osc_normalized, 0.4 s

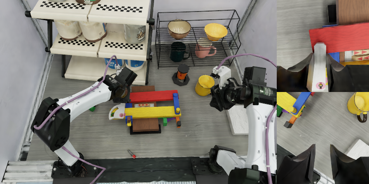R 211 -289 224, 54 39 -75, 58 -82 0, 28. L 296 97 107, 50 -4 -87, -7 -100 0, 22. Camera -193 21 953, 53 0 -85, -2 -100 -1

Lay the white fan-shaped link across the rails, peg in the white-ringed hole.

[0.000, 0.000, 0.000, 0.000, 0.000, 0.000, 0.45, 0.019, -0.003, 0.000, 0.002, -0.002, 0.044, 1.00]
